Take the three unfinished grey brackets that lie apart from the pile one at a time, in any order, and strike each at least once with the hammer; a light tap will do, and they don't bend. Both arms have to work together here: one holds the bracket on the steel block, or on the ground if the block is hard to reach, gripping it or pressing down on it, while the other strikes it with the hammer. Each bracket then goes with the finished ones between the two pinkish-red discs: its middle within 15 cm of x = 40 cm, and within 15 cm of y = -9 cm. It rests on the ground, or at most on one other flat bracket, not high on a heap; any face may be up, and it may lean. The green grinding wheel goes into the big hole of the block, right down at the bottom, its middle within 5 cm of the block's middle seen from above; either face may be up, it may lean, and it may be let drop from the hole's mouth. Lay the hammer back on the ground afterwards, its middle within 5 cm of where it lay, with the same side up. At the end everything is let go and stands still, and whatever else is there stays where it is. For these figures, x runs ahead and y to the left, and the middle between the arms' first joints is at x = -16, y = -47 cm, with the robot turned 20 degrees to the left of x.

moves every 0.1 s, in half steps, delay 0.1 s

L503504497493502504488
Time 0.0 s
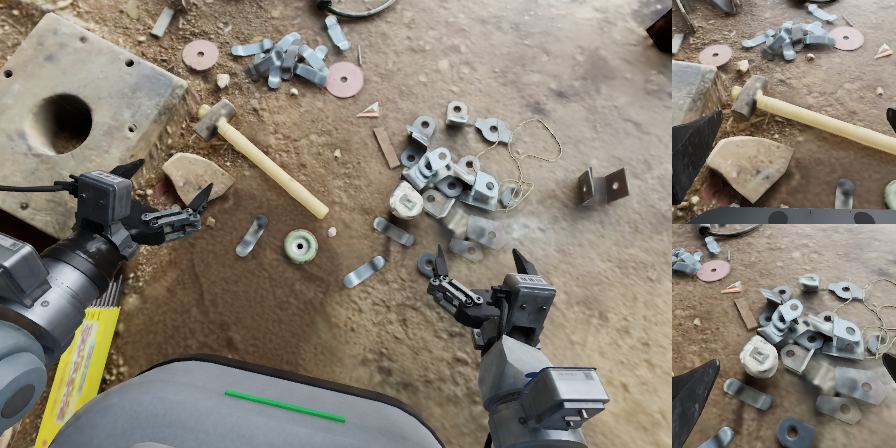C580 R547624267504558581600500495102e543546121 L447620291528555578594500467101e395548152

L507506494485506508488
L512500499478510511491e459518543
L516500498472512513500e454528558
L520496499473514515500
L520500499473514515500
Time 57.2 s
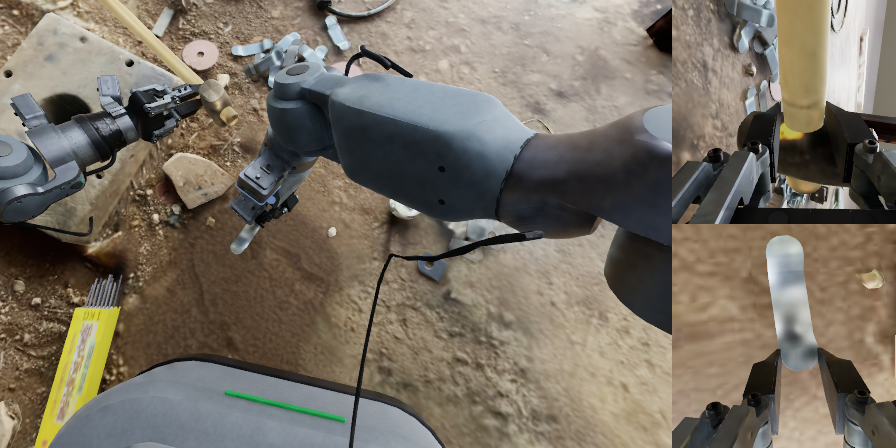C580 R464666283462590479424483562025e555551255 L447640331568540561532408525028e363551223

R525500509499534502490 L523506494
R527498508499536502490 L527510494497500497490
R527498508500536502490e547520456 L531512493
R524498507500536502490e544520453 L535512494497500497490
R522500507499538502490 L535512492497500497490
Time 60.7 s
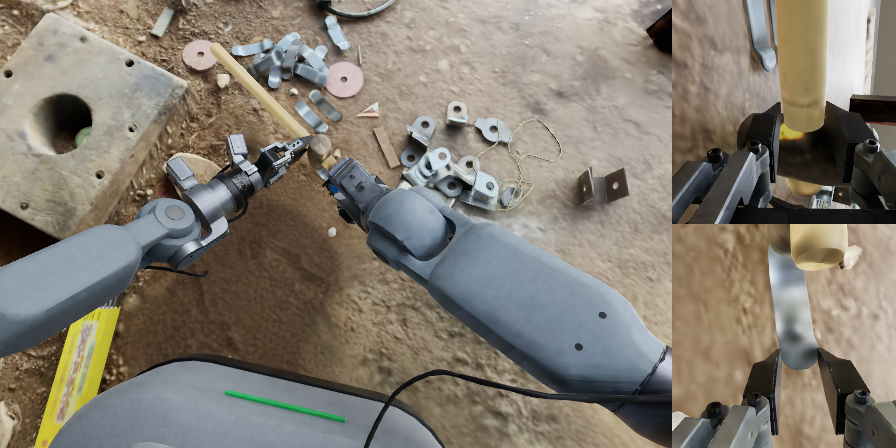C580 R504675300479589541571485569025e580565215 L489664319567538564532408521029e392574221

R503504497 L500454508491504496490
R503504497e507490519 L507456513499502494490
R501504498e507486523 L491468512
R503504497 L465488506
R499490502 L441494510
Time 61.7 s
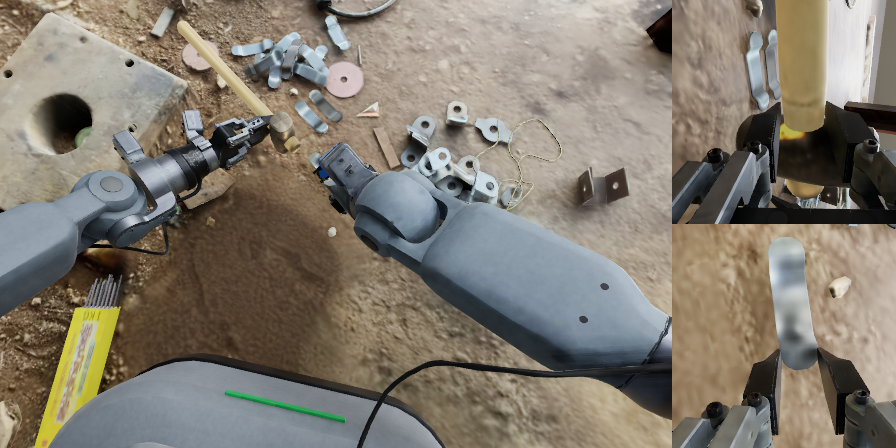C580 R499670306481589542573485566025e578563224 L469654326568539561531408524029e380567220

R459502553500506498490 L439496510
R462504554500508500490 L441496510
R470502554502508500490e457494551 L443478511
R472502548502506500490e460486555 L450462514
R481502540501504498490 L468460512
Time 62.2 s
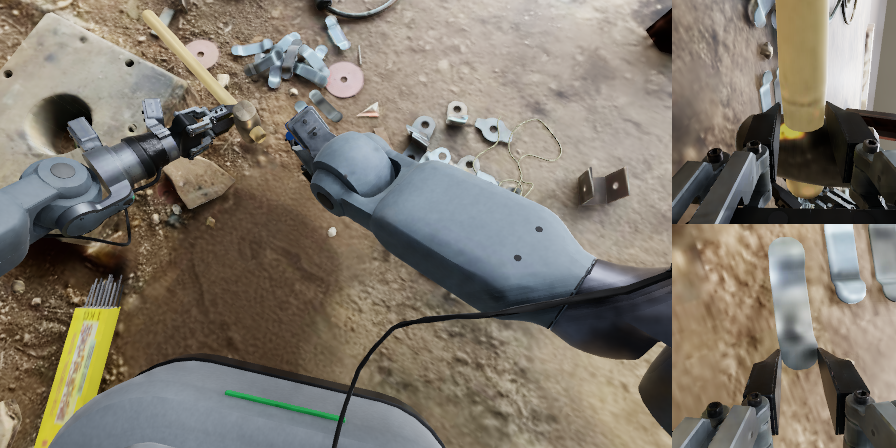C580 R489670317482589542577486562025e567564234 L455651329568540562531408525029e374563220

R486508528 L479462507
R489510521 L482470502
R492510520e481484533 L478476503e487488489
R492508516502502500490e486480534 L481480507e491492490
R497504515 L486484503
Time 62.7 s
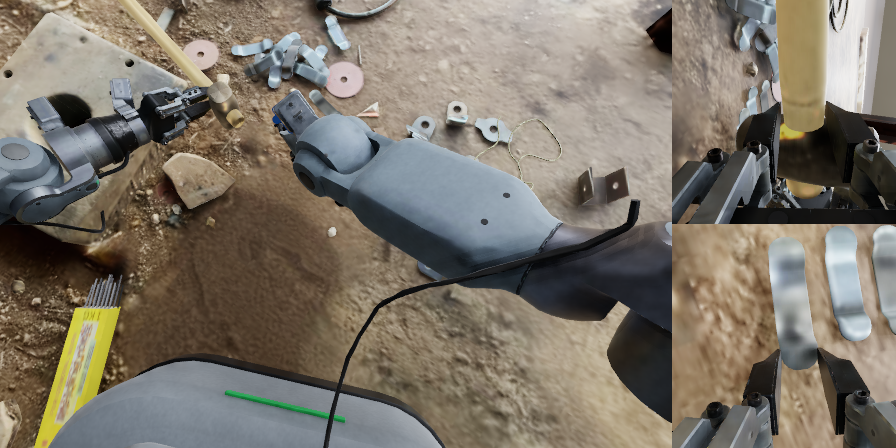C580 R485672322483589543578486560025e561562241 L449643332568539562531408524029e369558219

R496504511 L490488500
R496502507 L496494499
R496506507e491486521 L499498496
R496510507e487484524 L501502496
R498512511
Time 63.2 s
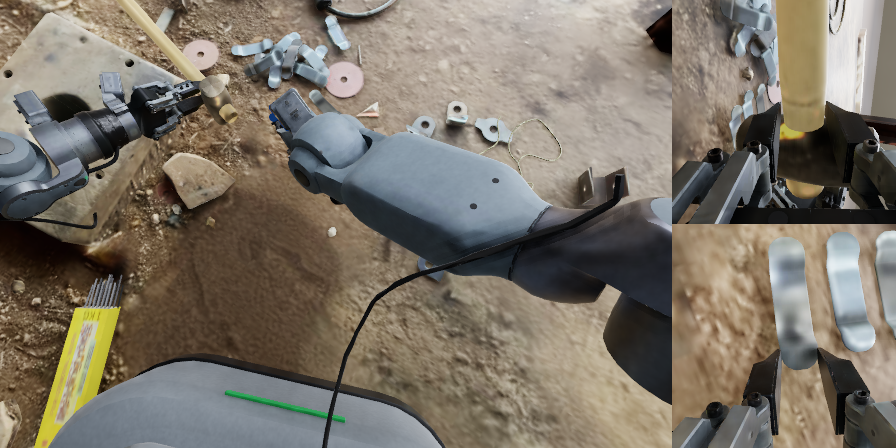C580 R484673324484589543579485560025e559560244 L447640332568539562531408524029e367556219

R498512511
R497510507
R501504504
Re496492509
Re496492509
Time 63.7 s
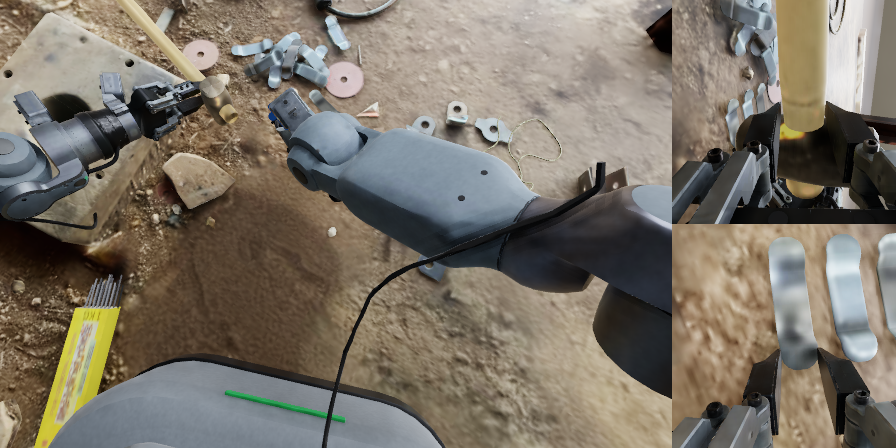C580 R484675325484589543579485560025e557559247 L447640332568539561531408524029e367556219

hold
hold
hold
R498500500500502498514 L500500498516510515490
R498500500500502500511 L500500498532518529490
R498500500500500500509 L500498502550528546490
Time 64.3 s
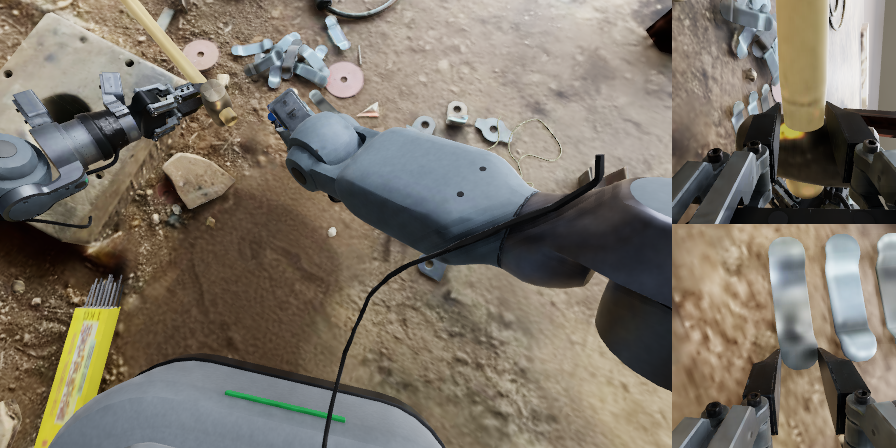C580 R484675325485589543579484560033e557558248 L446642331568540561542410512029e366555220

L505492505565538557490
R502494500e505486513 L507490504570540560490
R502486500e510482516 L505492503572540559490e493490514
R505464505 L505494503570540560490e495492512
R507450503 L503494505570538560490
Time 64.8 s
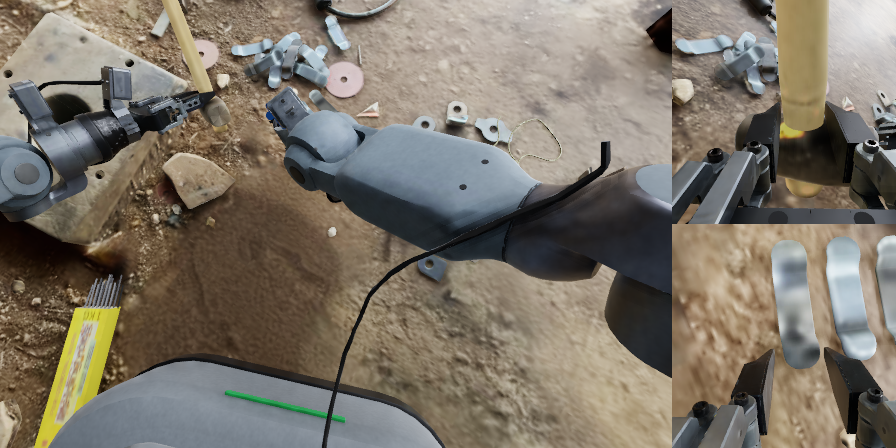C580 R484672325485589543579484560034e559555249 L447642331569540560572457446028e364552224

R518440500 L498490509572538559490
R527436500 L502486508572540559490
R541438499e560452510 L502488510572538559490
R543442498e559444513 L502486510573538557490
R547442499502498500540 L506484509573540555490
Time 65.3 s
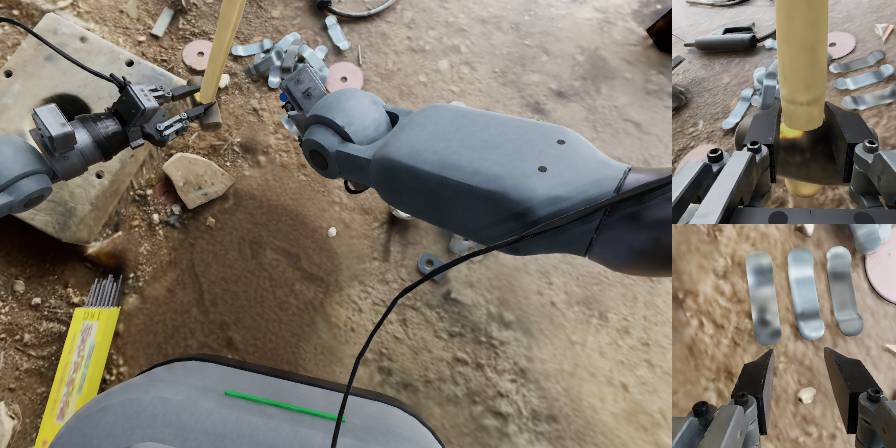C580 R492660324485589543579485559034e570548250 L446642331568542560551532420028e362549228

R548446495500498500540 L504484509573540557490e499498502
R548444495500500500540 L498484511568536554490e500498500
R545440498502500501538e551434506 L498486509563532551490
R529456499502498501526e533436517 L504484507544522531490
R531462501502498500514 L508482506536518522490
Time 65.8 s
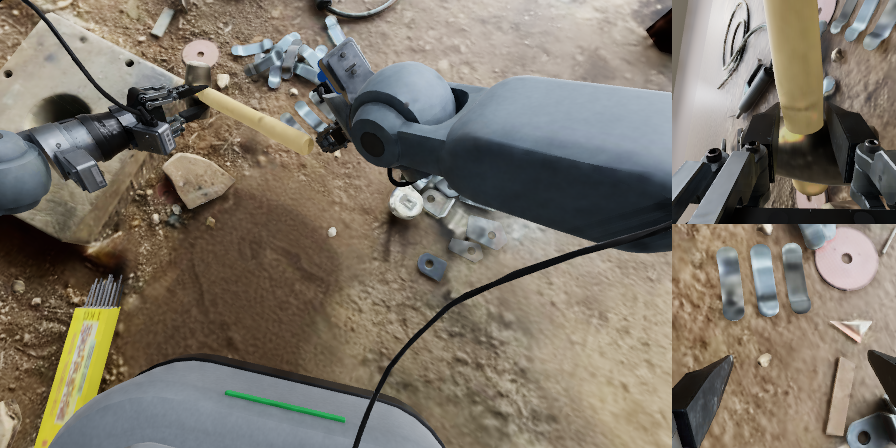C580 R505646324485589544579484559099e584535250 L446643331568542560492586449029e361548229

R530464495 L506482509541520525490
R522476497 L502494508520514524490
R504490499e501464520 L501504506496504517490
R496498499e490462529 L503508505484500520490
R501496506 L512508505482500521490
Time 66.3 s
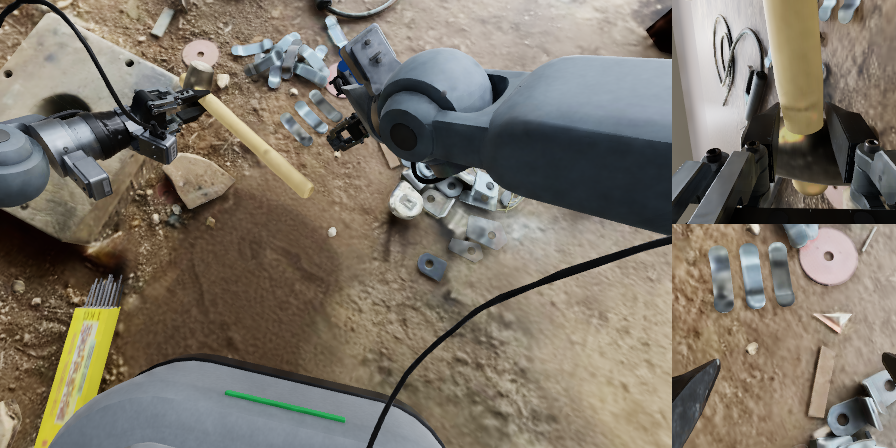C580 R509642323485589543579485559101e588527252 L445647331562555556467583455029e361546232

L516508506482500521490
L514510507483500523490
Re492476518 L512512507483500523490
Re491470521 L514514509483502523490
R505498503 L514516509483502523490
